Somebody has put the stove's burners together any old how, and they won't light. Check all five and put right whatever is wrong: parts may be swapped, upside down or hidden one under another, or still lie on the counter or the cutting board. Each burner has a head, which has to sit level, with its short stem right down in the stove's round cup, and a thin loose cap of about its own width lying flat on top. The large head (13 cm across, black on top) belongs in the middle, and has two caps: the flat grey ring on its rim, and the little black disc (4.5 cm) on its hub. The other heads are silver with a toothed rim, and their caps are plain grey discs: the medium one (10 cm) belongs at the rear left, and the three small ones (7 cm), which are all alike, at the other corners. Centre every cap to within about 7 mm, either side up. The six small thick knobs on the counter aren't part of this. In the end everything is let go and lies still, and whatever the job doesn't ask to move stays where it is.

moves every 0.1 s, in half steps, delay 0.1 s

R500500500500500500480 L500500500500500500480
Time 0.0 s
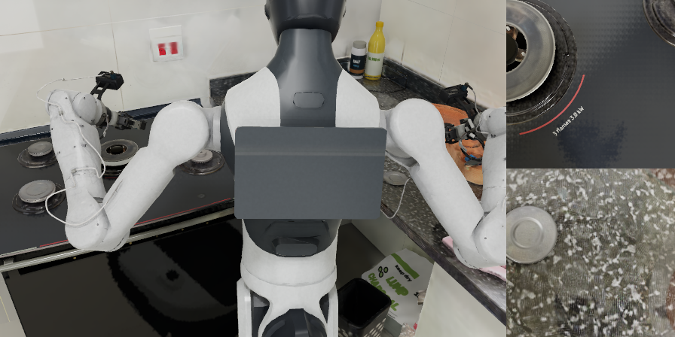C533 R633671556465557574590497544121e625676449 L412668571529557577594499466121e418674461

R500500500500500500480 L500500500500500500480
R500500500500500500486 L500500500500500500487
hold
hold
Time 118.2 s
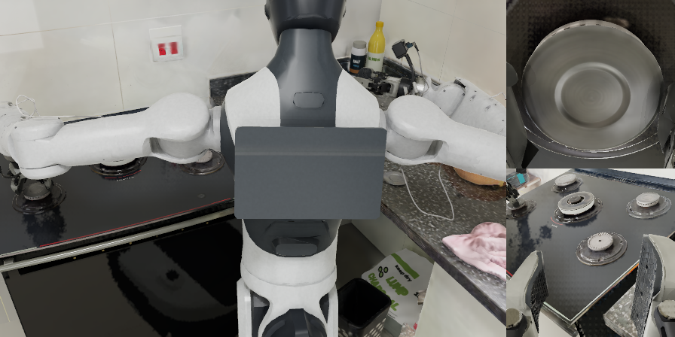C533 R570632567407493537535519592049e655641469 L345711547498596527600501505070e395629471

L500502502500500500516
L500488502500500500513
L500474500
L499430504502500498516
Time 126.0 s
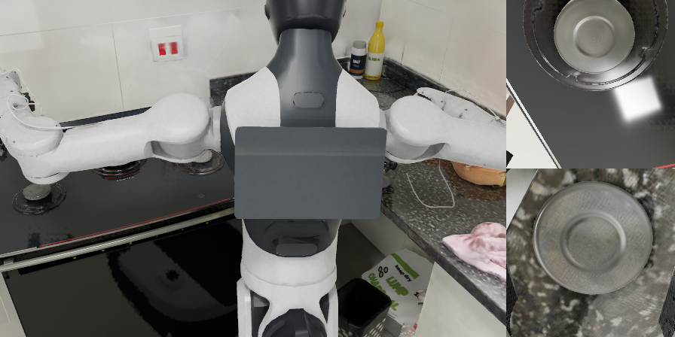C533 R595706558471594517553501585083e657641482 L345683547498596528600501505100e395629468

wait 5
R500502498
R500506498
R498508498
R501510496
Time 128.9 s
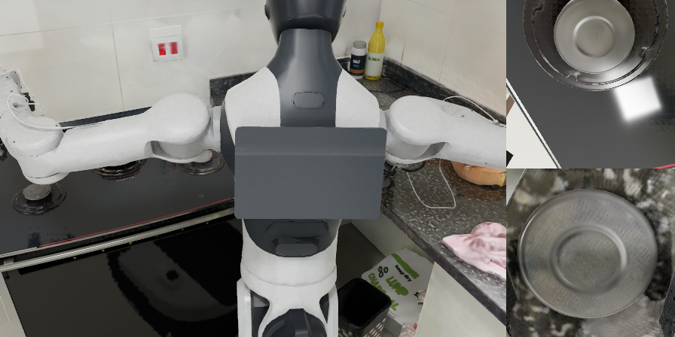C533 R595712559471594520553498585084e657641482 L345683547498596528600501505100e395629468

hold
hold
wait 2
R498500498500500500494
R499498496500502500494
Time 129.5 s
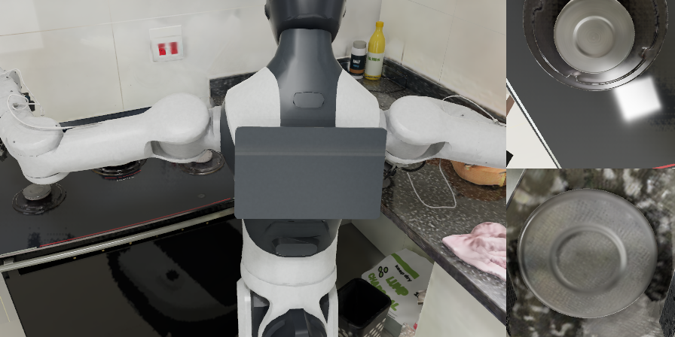C533 R595712559472594519553498585083e657641483 L345683547498596528600501505100e395629468

R499500496500500500477
R500500498500500500479
R502500500500500500487
R502500498500500500491
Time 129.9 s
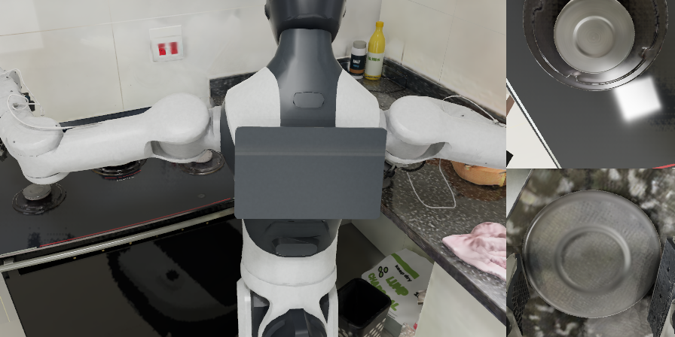C533 R595711558471594519553499585069e657641482 L345683547498596528600501505100e395629468

R502500498500500500491
R502500500500500500491
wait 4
R500498500
R500494500
R498488500
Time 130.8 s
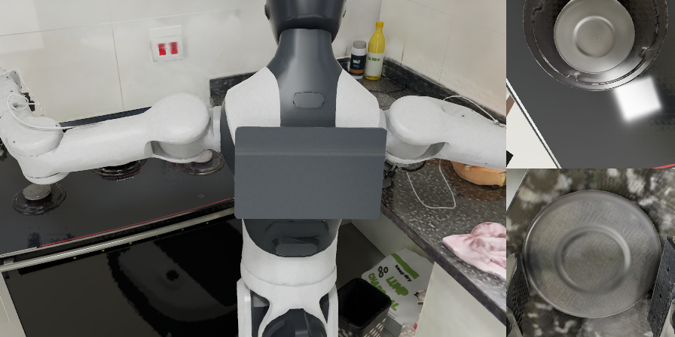C533 R595711558472594519553499585069e657641482 L345683547498596528600501505100e395629468

R498484500
R496476501
R496468501
R498454502
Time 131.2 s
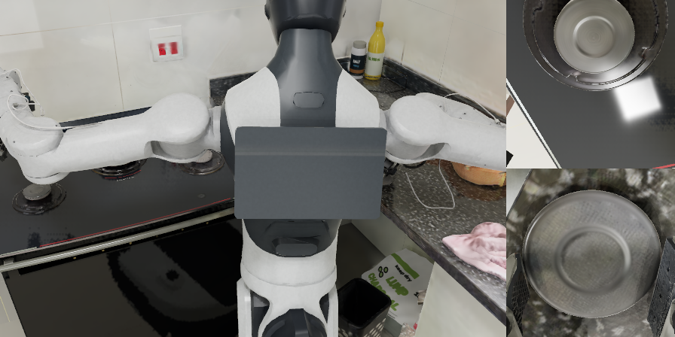C533 R596708558472594519553499585069e657642481 L345683547498596528600501505100e395629468

R498444502
R497464504
R497486506
R496496499
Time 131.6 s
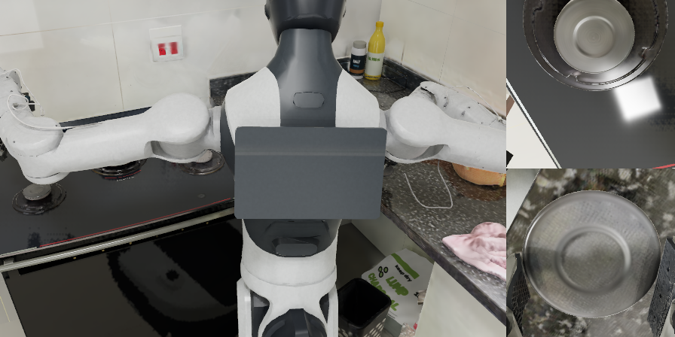C533 R596701558472594519553499585069e657642481 L345683547498596528600501505100e395629468

R496498499
R496498499
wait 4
R500500502e502498502
R503500509498502498490e502492511
R508502515e504486523
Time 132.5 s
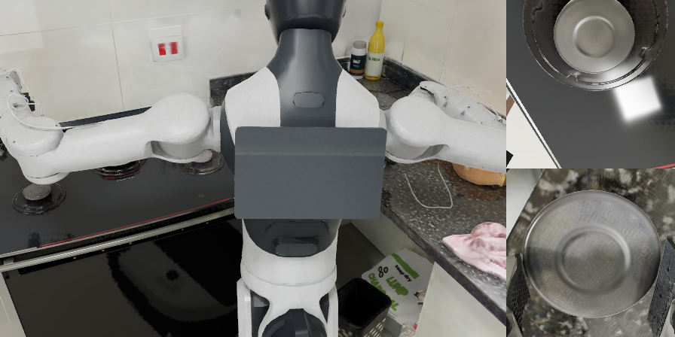C533 R595700558471594519553499585069e657642482 L345683547498596528600501505100e395629468

R510504522497502495490e505478531
R513504531495502493490e505470543
R512504539495502493490e505464556
R510504548495504493490e501460563
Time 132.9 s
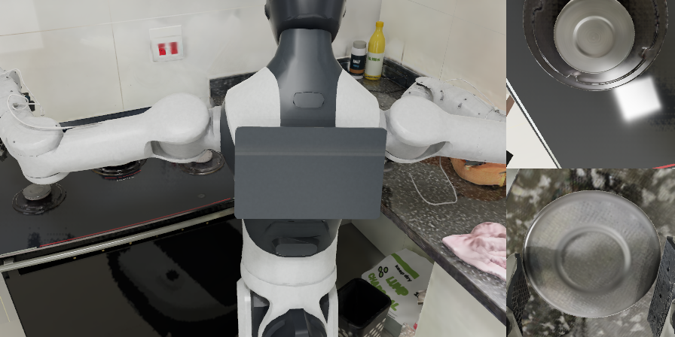C533 R597700563475595518555499584069e658637489 L345683547498596528600501505100e395629468

R507504556495504491490e495458574
R499502563495504491490e488456583
R490500571497504491490e481454590
R482494582500504490490e471454597
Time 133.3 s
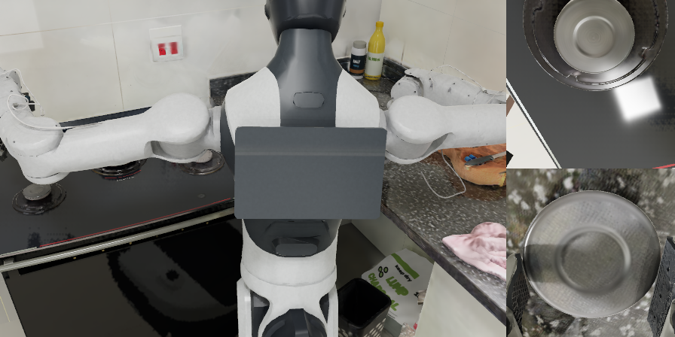C533 R597701575480597515557499582069e656629505 L345683547498596528600501505100e395629468

R467496586502504490490e458456602
R453498587502504490490e448460605
R438498589503502492490e435466605
R418498589505502495490e424470603
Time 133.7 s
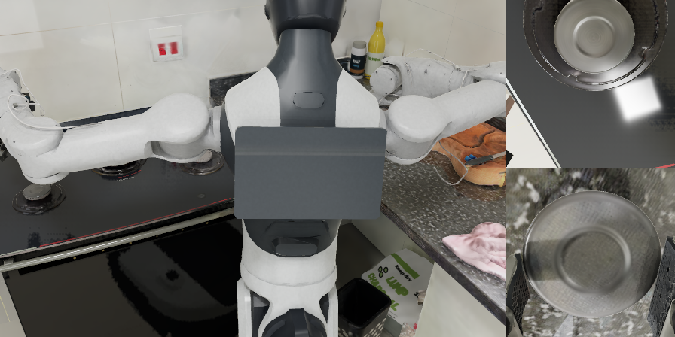C533 R589700593487598517560494580069e647620525 L345683547498596528600501505100e395629468

R400498584505502497490e410476598
R383498579507500497490e401484593
R368500571508500499490e390492585
R351504556508498503490e384498574
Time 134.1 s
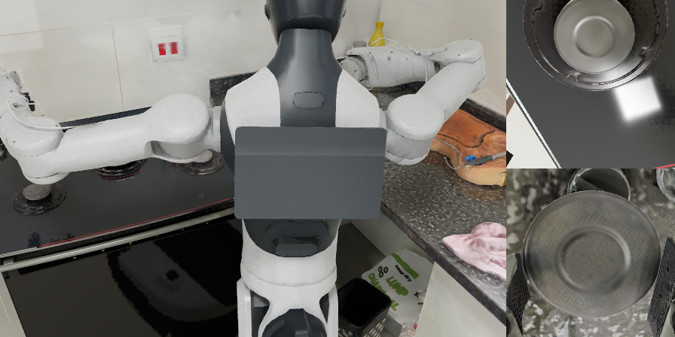C533 R567699610489597522561489578069e629615544 L345683547498596528600501505100e395629468

R340506544507498505490e378504562
R331506528507498505490e374508551
R327506513507496507490e374514539
R324506496504496511490e376518525
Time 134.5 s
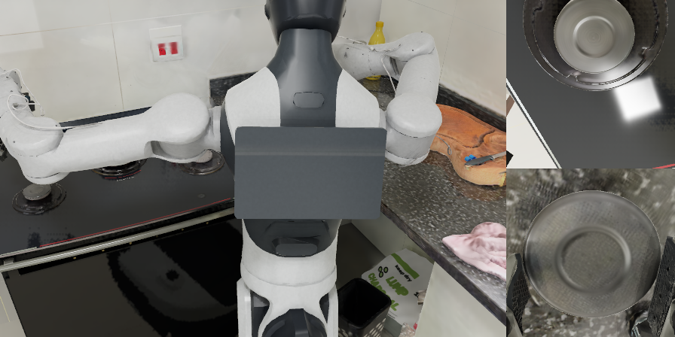C533 R534699618485595527561487578069e604616556 L345683547498596528600501505100e395629468

R328508483502498511490e378520514
R330506471502496511490e382520504
R338506460502496513490e389522495
R352504452500498512490e401522487
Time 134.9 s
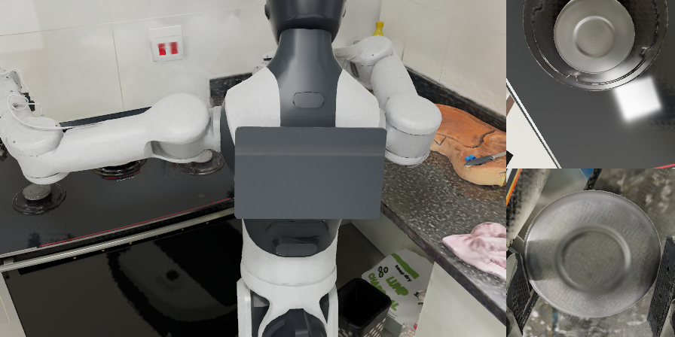C533 R495700613476592529561491579069e578619559 L345683547498596528600501505100e395629468

R367504447500498510490e410520483
R380502445500498510490e421518478
R396500446498498510490e433516478
R415500451496500510490e445514478
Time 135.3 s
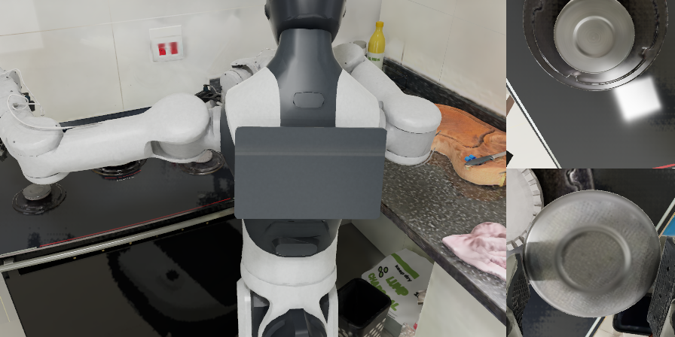C533 R473700604470591529560495579069e562622556 L345683547498596528600501505100e395629468

R434500460497500508490e456512482
R452500470e468508484
R472500483e481506491
R489500494e492502497
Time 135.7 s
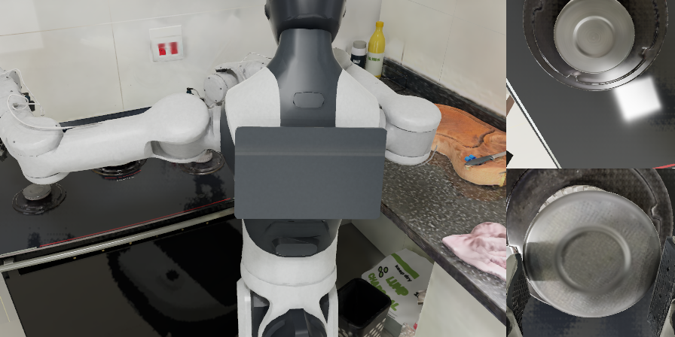C533 R461700596466590528560498580069e554624552 L345683547498596528600501505100e395629468

hold
hold
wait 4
R500514498
R500526498
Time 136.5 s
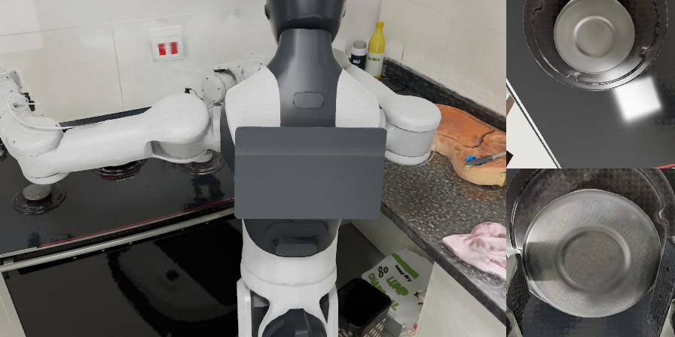C533 R460700596466590528561498580069e553625552 L345683547498596528600501505100e395629468

R500532498
R500530500
R500526498e492498497
R500526498e493496495
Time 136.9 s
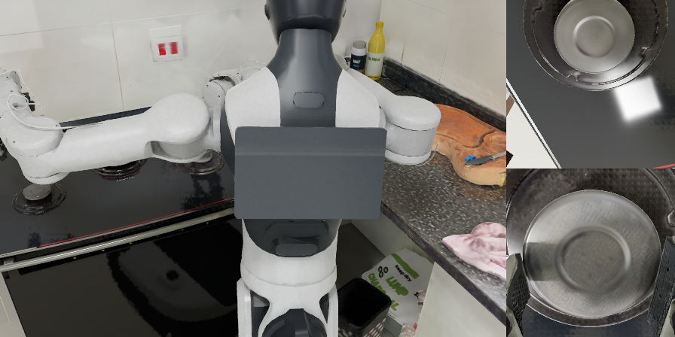C533 R460706596466590527561499579069e552628552 L345683547498596528600501505100e395629468

R501522504
R501514504
R500510500
R500504500
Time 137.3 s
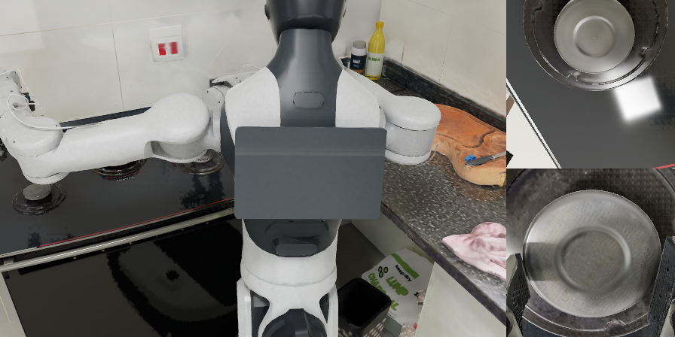C533 R460709596466590528561499579069e551628551 L345683547498596528600501505100e395629468

hold
hold
hold
Re496486497
Re496486497
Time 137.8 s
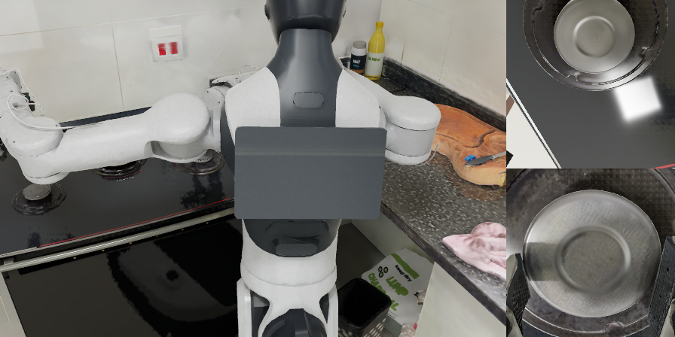C533 R460710596466590527561499579069e551628551 L345683547498596528600501505100e395629468

R502500500502498500516
R500500500500500502516
R500488500500502500512
R500474500
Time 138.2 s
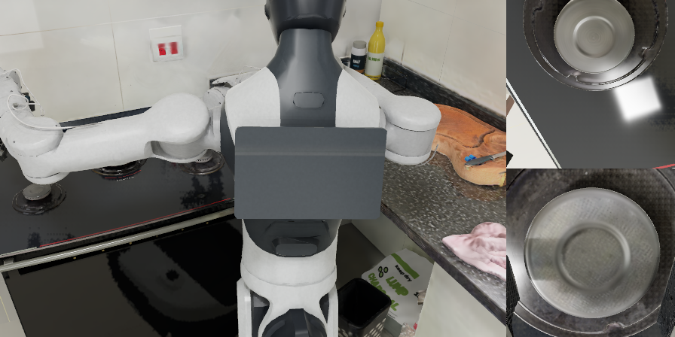C533 R460710596466590528560498580082e551626551 L345683547498596528600501505100e395629468

R498438502500500502517
R500410502500500502517
R499394506502500502511
R497394504
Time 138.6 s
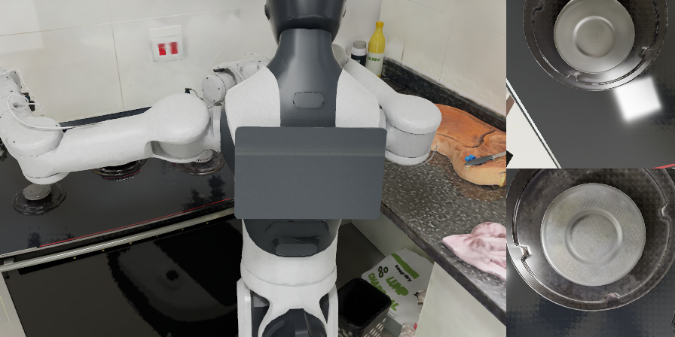C533 R460697595466590527561499580098e552620551 L345683547498596528600501505100e395629468

R497436504
R498476502
R500498498
R500500500
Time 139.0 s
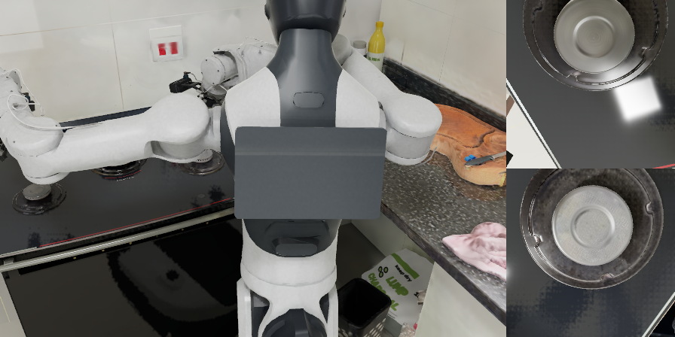C533 R460686596465590528560499580100e553614550 L345683547498596528600501505100e395629468

hold
hold
hold
hold
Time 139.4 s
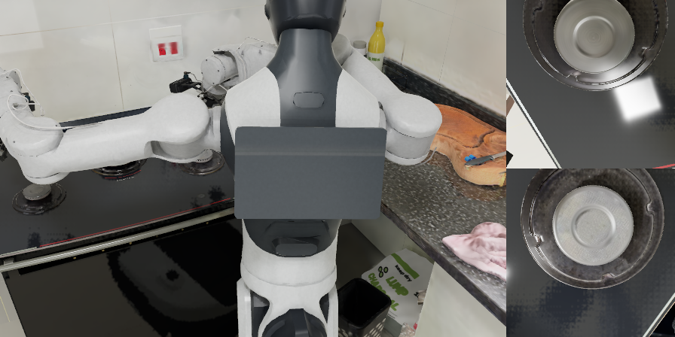C533 R460686596465590528561499580100e553613550 L345683547498596528600501505100e395629468

hold
hold
hold
hold
